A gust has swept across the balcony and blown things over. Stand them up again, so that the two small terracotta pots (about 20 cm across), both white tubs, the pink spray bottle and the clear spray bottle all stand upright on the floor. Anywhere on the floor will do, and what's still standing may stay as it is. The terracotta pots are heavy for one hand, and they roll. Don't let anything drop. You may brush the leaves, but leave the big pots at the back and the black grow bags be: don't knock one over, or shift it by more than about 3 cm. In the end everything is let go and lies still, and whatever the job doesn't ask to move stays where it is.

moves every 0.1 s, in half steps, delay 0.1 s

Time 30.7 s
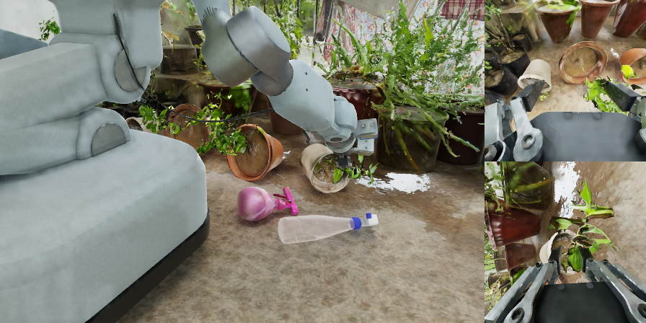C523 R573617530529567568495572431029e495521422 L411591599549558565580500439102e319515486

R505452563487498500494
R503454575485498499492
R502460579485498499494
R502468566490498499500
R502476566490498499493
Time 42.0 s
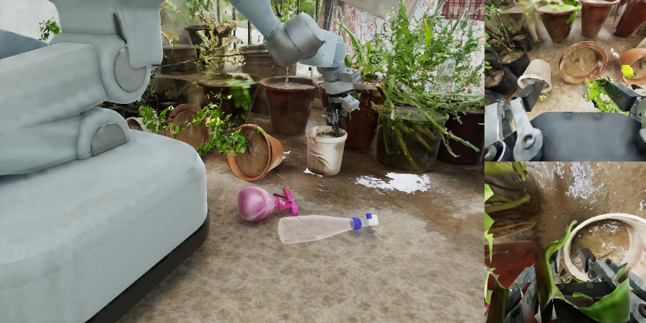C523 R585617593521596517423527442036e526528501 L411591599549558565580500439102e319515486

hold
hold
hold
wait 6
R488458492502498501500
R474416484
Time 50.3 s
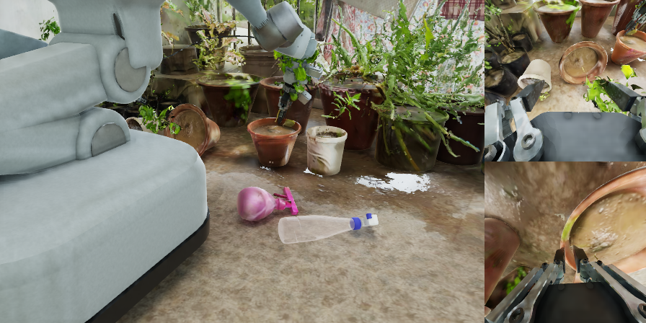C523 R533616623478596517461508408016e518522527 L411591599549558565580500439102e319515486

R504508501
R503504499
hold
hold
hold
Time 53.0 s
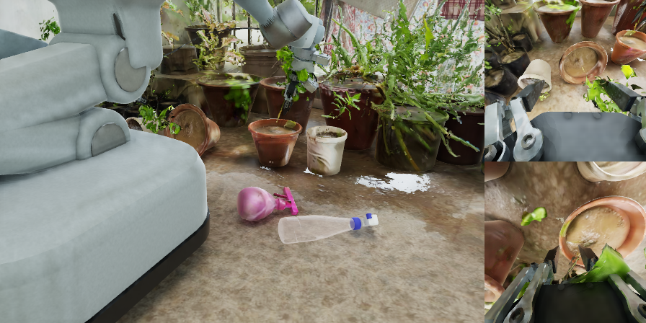C523 R538605617477596514464505407039e523520521 L411591599549558565580500439102e319515486

R506494430497488501510e535504430
R503498431499488502510e535500432
R506506424498488499507
R498506451498492499500
R497506454498490499511
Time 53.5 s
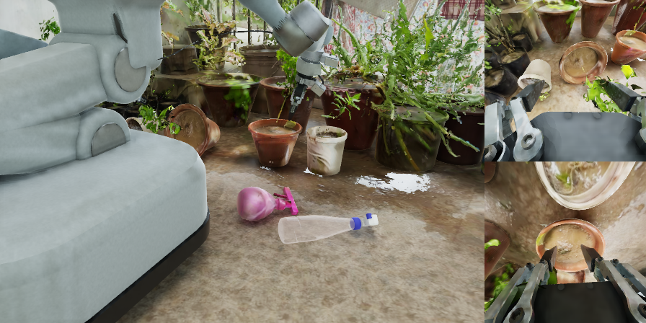C523 R540604599476596510472503404048e530522505 L411591599549558565580500439102e319515486

R497504444497488501511
R501510424495488502508
R500508453497492501500
R496508456499492502511e514492460
R494508440499490502511e517490451
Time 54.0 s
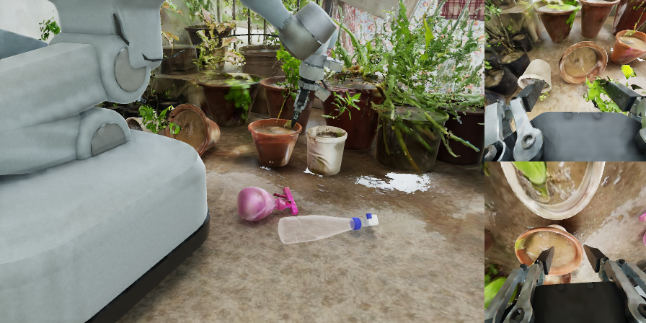C523 R540606586474596506481501402060e533522495 L411591599549558565580500439102e319515486

R501514420496488501508
R493510453496490501500
R492508457497490503500
R493510442497488503500
R498516421495488502500
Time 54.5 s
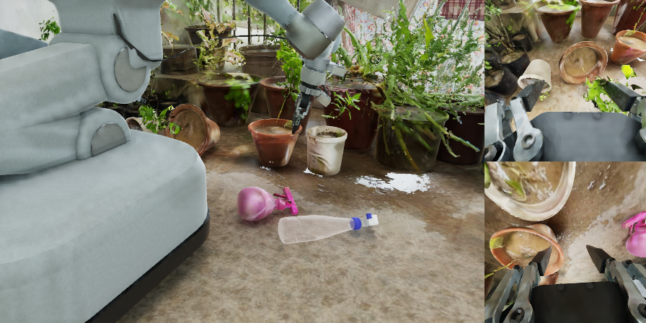C523 R539608572472596502490499401069e535520485 L411591599549558565580500439102e319515486

R496510452497492503500
R495510456497492503500
R490512444496490505500
R493518425492488504500
R495512454495492502500
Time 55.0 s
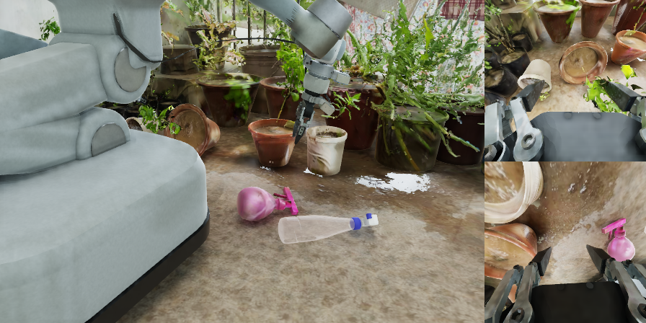C523 R539611557470595496498495400069e537518475 L411591599549558565580500439102e319515486

R493512455497492503500
R489516441496488505500
R489522424494486506500
R491514454497492503500e509480480
R491514454495492502500e510480482
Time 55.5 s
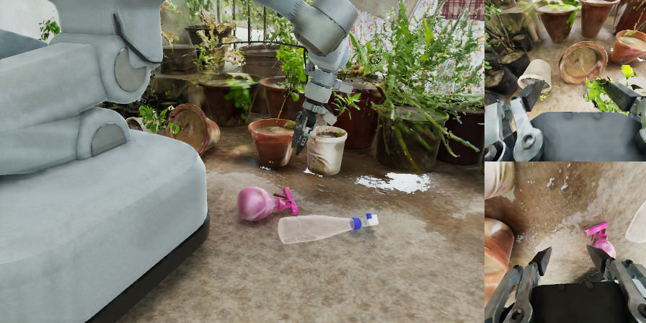C523 R537615543467594489508491401069e537516468 L411591599549558565580500439102e319515486

R488518443494488506500
R486522431493488508500
R491518452494494504500
R491520454494492504500
R487524447495488507500
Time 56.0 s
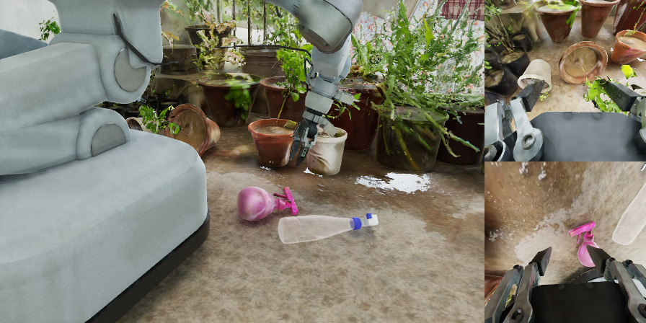C523 R534618530464592482516487402069e539512463 L411591599549558565580500439102e319515486

R485530433494490506500e505486485
R491522452494494504500e509484493
R491520465494492504500
R492520476496492505500
R489522477496494505500
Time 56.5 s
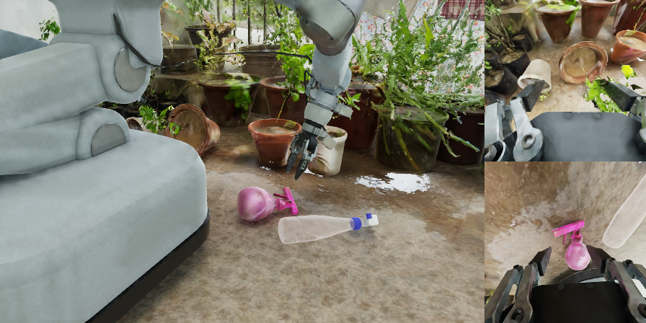C523 R532624518462589475525484404069e539511461 L411591599549558565580500439102e319515486

R490518480
R491516482497496503500e504494506
R493512485e507492509
R499508491
R499506491499498502500
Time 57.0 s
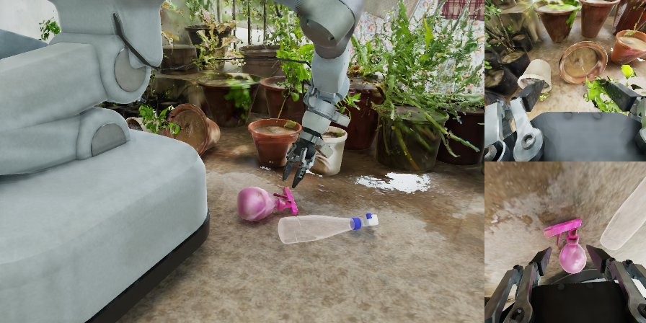C523 R529628514460587472528482406069e539511462 L411591599549558565580500439102e319515486

R497508490
R497510490497498501500
R494508492
R495506496e506494508
Re506492506
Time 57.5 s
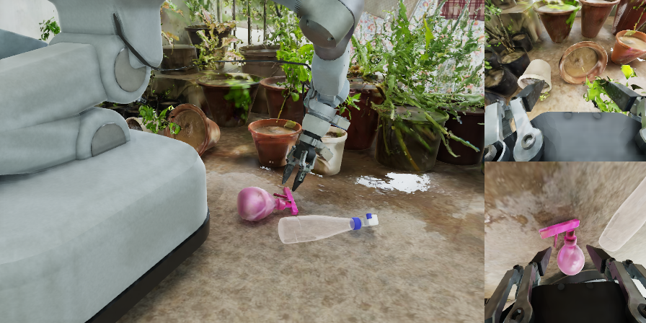C523 R529629512460587471530482406069e539511463 L411591599549558565580500439102e319515486

hold
R503498503
hold
hold
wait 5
R491524490500500500482
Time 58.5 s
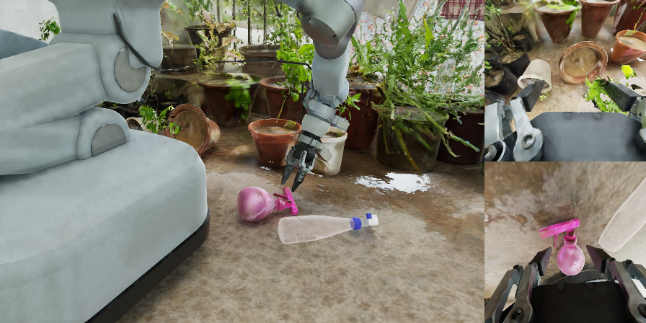C523 R529630512460587470530482406069e540511463 L411591599549558565580500439102e319515486

R485542482500500500482
R480538478499500502487
R481532483
R485530488
R481528487
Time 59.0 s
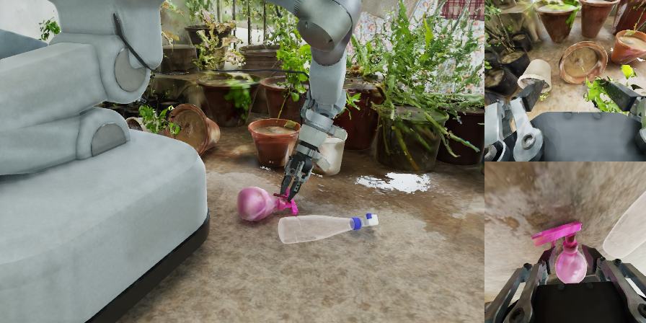C523 R527637510460587471529482406052e538513463 L411591599549558565580500439102e319515486

R485522488
R489518490
R487516493
R490514492
R490514492
